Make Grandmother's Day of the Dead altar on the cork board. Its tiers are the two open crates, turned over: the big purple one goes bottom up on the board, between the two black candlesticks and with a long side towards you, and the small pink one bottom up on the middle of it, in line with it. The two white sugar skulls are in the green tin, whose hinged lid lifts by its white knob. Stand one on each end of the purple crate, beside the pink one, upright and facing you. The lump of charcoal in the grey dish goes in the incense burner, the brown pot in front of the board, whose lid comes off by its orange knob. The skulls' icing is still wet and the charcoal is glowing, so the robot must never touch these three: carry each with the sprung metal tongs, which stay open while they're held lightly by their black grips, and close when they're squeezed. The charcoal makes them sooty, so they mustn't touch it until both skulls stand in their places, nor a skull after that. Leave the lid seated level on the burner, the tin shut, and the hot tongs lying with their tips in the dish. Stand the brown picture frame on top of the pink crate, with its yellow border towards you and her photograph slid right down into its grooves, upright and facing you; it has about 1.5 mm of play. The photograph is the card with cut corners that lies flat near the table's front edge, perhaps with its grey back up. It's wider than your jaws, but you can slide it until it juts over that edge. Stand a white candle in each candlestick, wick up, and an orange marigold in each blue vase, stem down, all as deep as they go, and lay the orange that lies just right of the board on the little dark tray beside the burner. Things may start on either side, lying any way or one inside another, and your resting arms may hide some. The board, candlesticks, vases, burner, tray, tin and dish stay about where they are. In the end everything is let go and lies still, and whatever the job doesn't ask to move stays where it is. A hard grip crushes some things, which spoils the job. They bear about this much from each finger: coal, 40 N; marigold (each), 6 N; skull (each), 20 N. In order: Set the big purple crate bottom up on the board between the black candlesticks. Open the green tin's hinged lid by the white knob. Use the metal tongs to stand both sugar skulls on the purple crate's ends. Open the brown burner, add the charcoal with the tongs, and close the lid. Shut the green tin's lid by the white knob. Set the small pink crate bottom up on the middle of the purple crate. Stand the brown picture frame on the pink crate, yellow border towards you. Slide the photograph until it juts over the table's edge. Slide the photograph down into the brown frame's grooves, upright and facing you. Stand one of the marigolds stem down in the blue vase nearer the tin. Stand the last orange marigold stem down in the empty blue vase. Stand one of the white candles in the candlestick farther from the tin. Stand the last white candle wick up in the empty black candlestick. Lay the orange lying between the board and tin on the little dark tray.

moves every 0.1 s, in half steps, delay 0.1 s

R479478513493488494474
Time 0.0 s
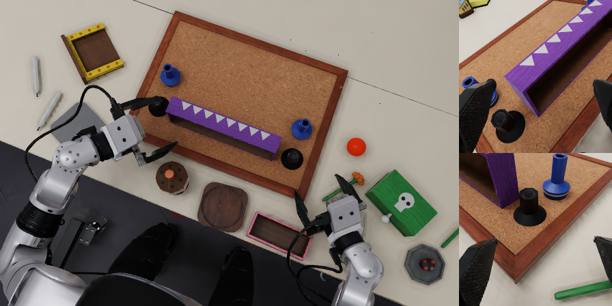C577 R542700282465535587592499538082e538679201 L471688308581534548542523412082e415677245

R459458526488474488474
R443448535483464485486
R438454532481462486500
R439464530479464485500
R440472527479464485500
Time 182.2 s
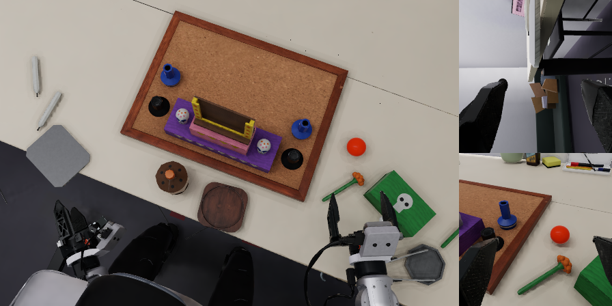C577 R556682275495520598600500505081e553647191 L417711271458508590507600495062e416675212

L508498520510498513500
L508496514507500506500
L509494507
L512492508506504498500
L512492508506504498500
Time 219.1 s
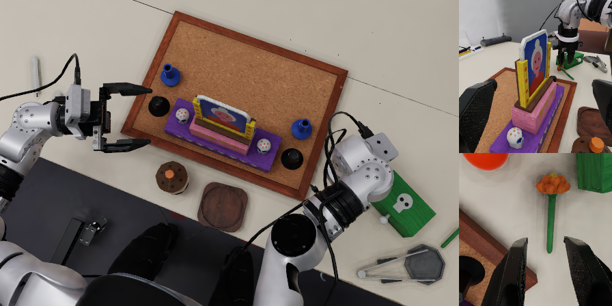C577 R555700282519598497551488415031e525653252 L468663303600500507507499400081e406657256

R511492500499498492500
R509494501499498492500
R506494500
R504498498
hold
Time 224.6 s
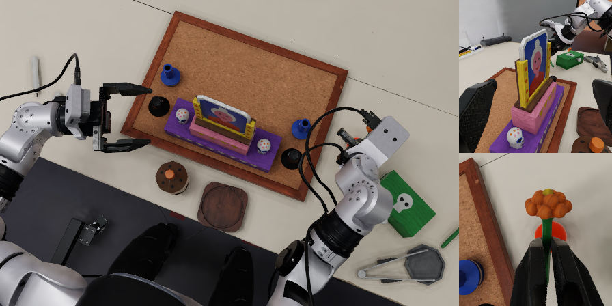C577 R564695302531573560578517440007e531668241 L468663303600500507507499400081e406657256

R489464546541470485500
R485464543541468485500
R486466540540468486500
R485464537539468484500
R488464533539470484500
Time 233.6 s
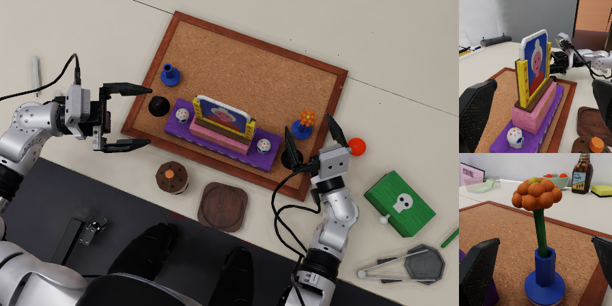C577 R537691311469498595595500531079e531680225 L468663303600500507507499400081e406657256

R499496503
hold
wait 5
R510494472
R519486447
R525476435494508502500
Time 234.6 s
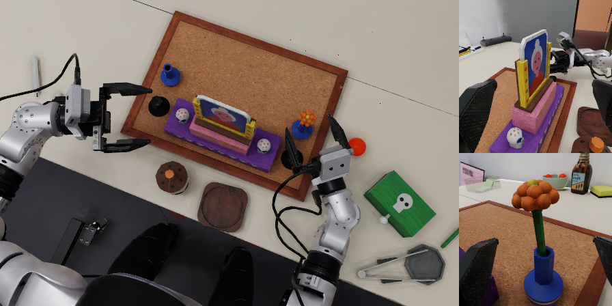C577 R538691308469499595595500531081e532680223 L468663303600500507507499400081e406657256

R526468442492512506500
R529468449485520506500
R532470452483524507500
R535472453479530507500
R539476453475532508500
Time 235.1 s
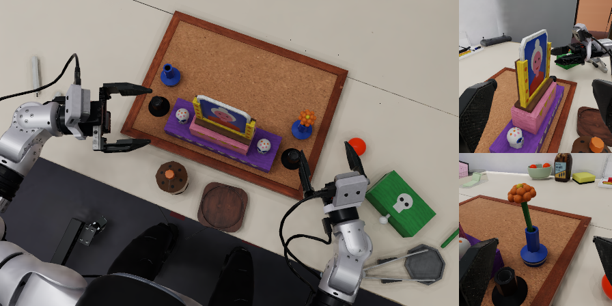C577 R545686295483511598598506516081e535682207 L468663303600500507507499400081e406657256

R548478448473534509500
R553480441472534510500
R557484435473532507500
R560486432473530507500
R550492442479524507500
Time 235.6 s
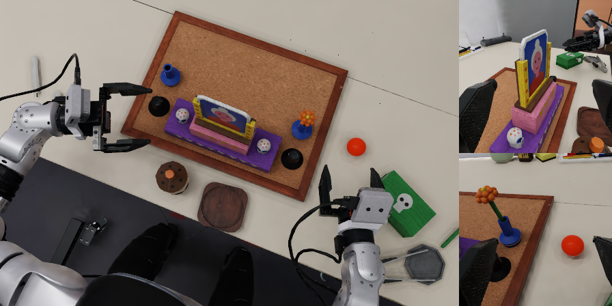C577 R555682285503528596599512494081e537680202 L468663303600500507507499400081e406657256

R552494444481524506500
R559496439481524506500
R563496437480524504500
R563498437481524506500
R564500436481524506500
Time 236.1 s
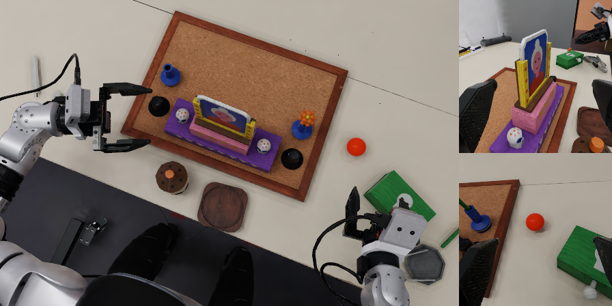C577 R566680273517542589596513476081e541676200 L468663303600500507507499400081e406657256

R568502435481526506500
R571508436479526507500
R572514438479526507500e522464474
R570514440482526508500e521462472
R569524443482526508500
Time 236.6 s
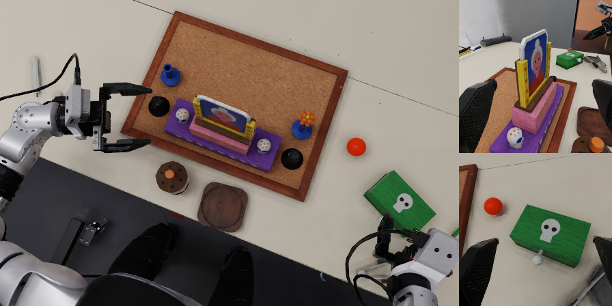C577 R581681259530558576590510457081e546670197 L468663303600500507507499400081e406657256

R572528448483528507500
R571532451481526506500
R568542456480526504500
R567548463480526504500
R560548468482524503500
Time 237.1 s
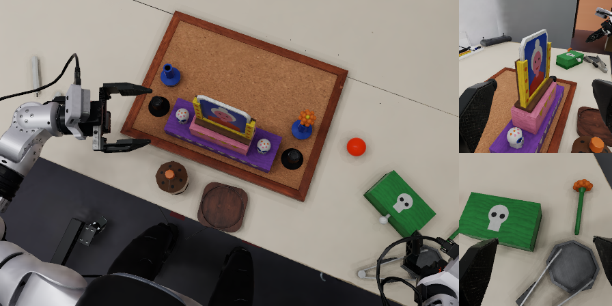C577 R592687252537568564582509443081e549665196 L468663303600500507507499400081e406657256

R543530473487518501500
R532530482489514500500
R526530489491512499500e505494507
R527532491491512499500e504494509
R522528491492510501500
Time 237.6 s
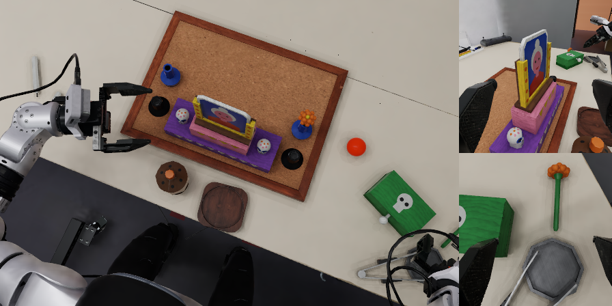C577 R599695250542574553575505434081e550664199 L468663303600500507507499400081e406657256

R519520494496508500500
R518518490495508498500
R520514490494508496500
R517514493495508498500
R518514490495508498500
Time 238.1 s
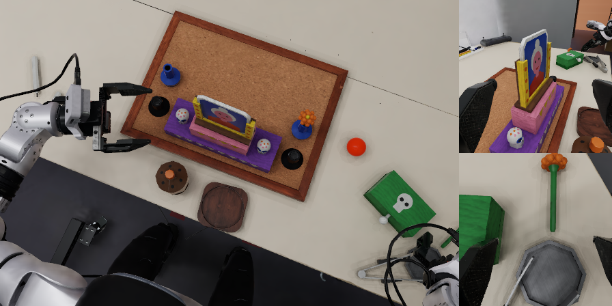C577 R601700251543576549573503431081e551664202 L468663303600500507507499400081e406657256

R515514489496508500500
R512508488497506499500
R511504489
R509500490
R509500490
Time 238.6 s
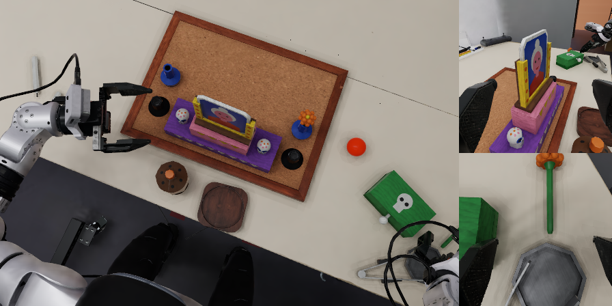C577 R602702251544577547571502430081e551664203 L468663303600500507507499400081e406657256

R507500491
R507500491
R508498492
R506498493
R504500494
R503498497
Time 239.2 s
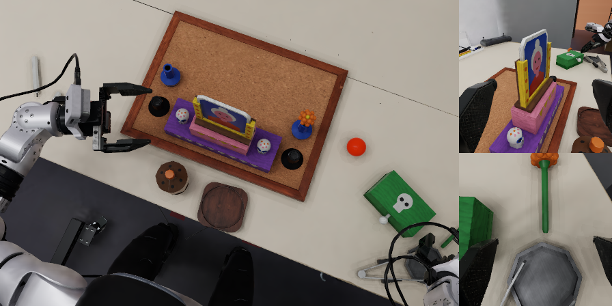C577 R603702250545577546570502429081e551664203 L468663303600500507507499400081e406657256

hold
hold
hold
R502504504500500500460
R504508505500500500460
R511520511499498498460
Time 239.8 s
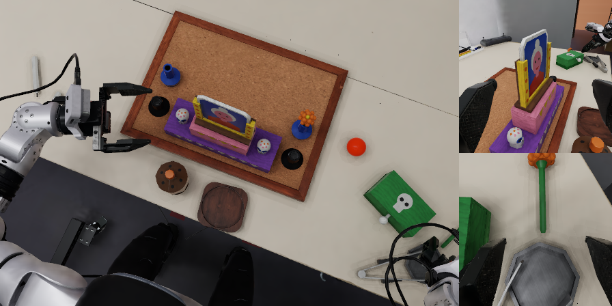C577 R604702250545577546570502429058e551664203 L468663303600500507507499400081e406657256

R511530515497498499478
R511528515497498499491
R507528512
R506526510
R506522510
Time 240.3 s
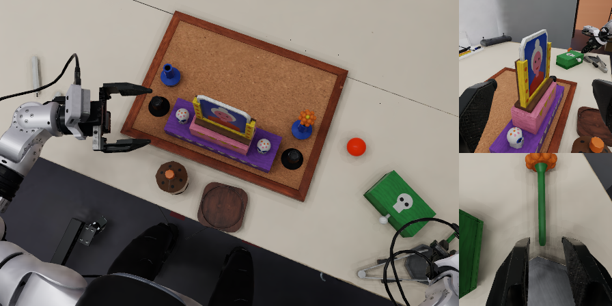C577 R607706252546576546570501429027e551664207 L468663303600500507507499400081e406657256

R505520511
R504520509
R502520510
R504518509
R501512508
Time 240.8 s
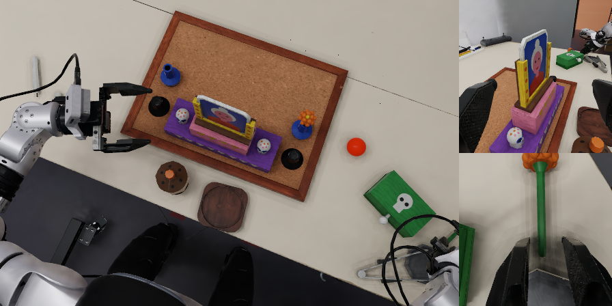C577 R608710254546576546570501429027e552663210 L468663303600500507507499400081e406657256

R498508505
R495506504
R494504507
R494504507
R494504507
R493504505
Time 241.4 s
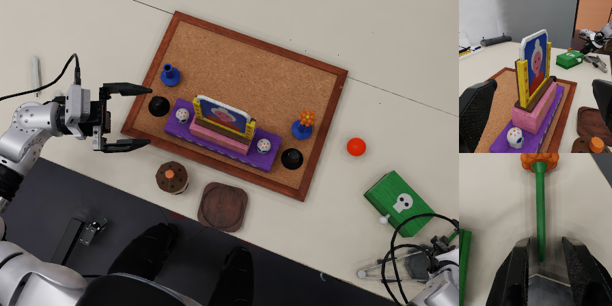C577 R609711254546576546570500429027e552663212 L468663303600500507507499400081e406657256

R495504504
R494504502
R497504499
R497504499
R497504499
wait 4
R497502499500500500480
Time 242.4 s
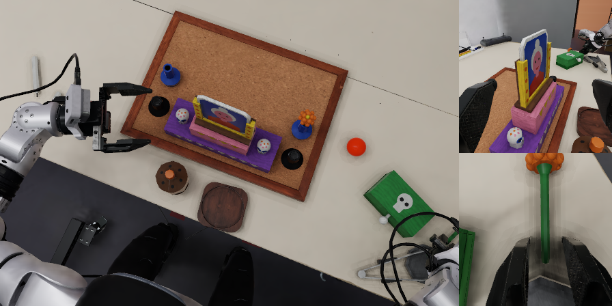C577 R609711255546576546571500429027e552663212 L468663303600500507507499400081e406657256

R499502498498500501480
R497502499500500500490
hold
hold
hold
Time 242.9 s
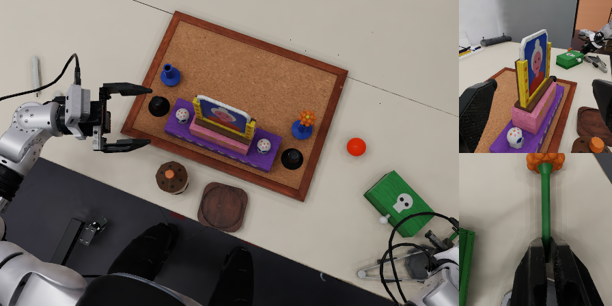C577 R609711255546576546571499429007e551663211 L468663303600500507507499400081e406657256

hold
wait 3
R496472502500498500500 L509488496502500484460
R491442504502496499500 L517476493502500469460
R477422512508490492500 L520466492505500459460
R474406526516486482500 L520464492505498459478
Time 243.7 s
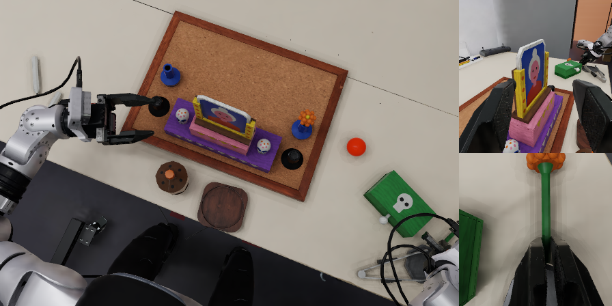C577 R605709254543578545572501431007e551664209 L470662302599489506506499400042e407660256

R479422528516488482500 L513474495503498471491
R474422532520486481500 L513474495504500472500
R464428532522482480500 L515472494502500469500
R465432530520482481500 L515474494503500471500
R463428535523482477500 L517472493505500470500
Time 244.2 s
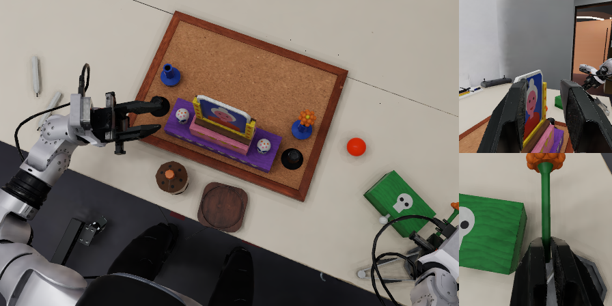C577 R595697258542569558581500441007e549667201 L474656301593463507507498400027e412669255

R456430534525480477500 L520468490505502470500
R457436531523482477500 L518472490504502472500
R456430534522480476500 L518472490506502472500
R452430535524478475500 L521470489506502467500
R457438531523482477500 L520474490505502470500
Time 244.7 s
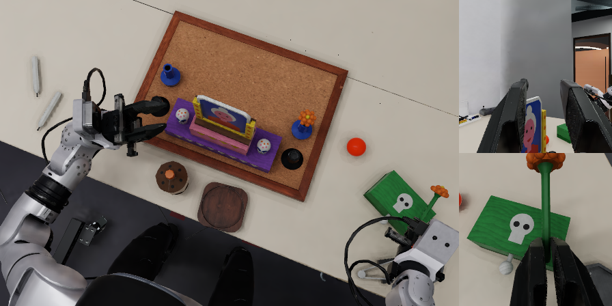C577 R584689263540558571588498453007e546670196 L477651300584446507508499400027e417674255

R455438532525480477500 L514486492502502484500
R448436532527478476500 L510492494
R455442527523482477500 L510494494
R452442531523480477500 L510496492
R446442531523478477500 L510496492
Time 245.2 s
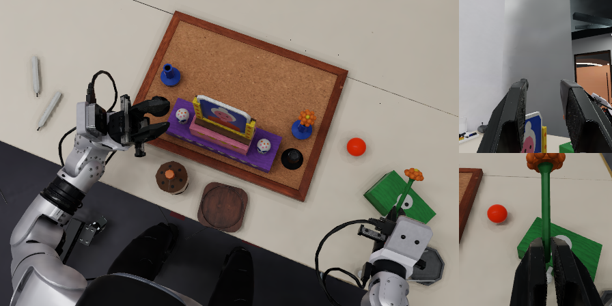C577 R572681269534543584594493466007e542673193 L478649299578438508509498400027e420677255

R452450526521482478500 L510494492
R447450529521480478500 L506496493
R443448530523478477500 L505498496
R450452525522480480500
R445454525522480480500
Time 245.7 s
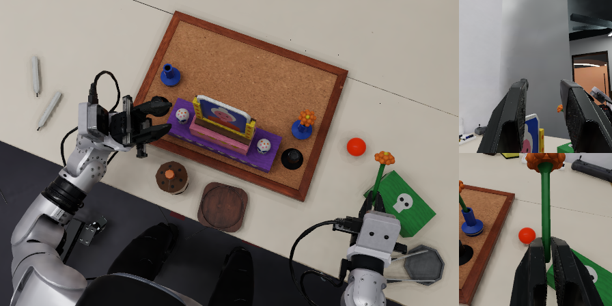C577 R559672275522527594597484482007e541674192 L479649299578437506507499400027e421677255

R440452527523478477500
R447456524521480478500
R444454526524480479500
R436450529526478478500
R444454526522480480500
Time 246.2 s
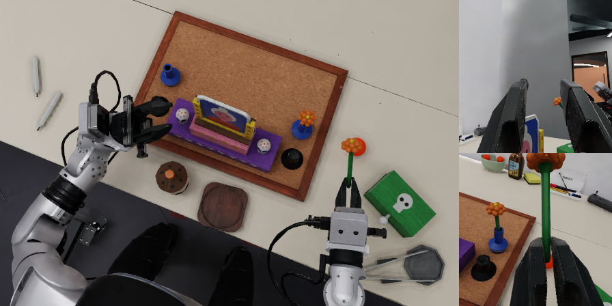C577 R548667279512515598597475492007e540675192 L479649299578437506507499400027e421677255

R443456524522478480500
R435454527523476477500
R444458521522480480500
R440460523522480480500
R434458523524476479500e516490528
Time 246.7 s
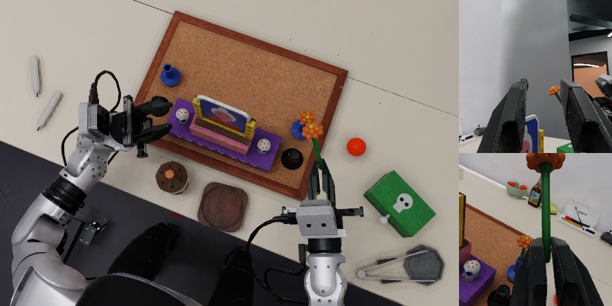C577 R535661285497502600593464504007e541675197 L479649299577437506507499400027e421677255

R444460521522480480500e518490527
R444468521522480480500
R436464524525478481500
R446466520521480483500
R440470518521478483500
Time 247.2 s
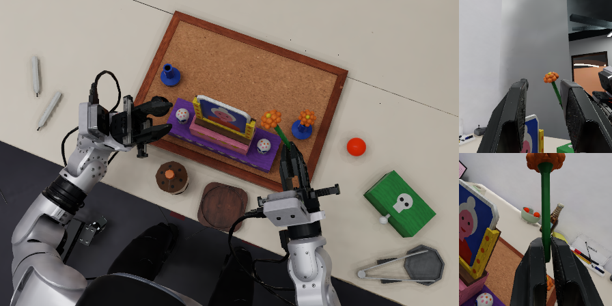C577 R520654291478489597586451514007e543674205 L479649299578437506507499400027e421677255

R433468521524476479500
R443470519521480483500
R445474519521480483500
R446474516521480483500
R444472517521480483500
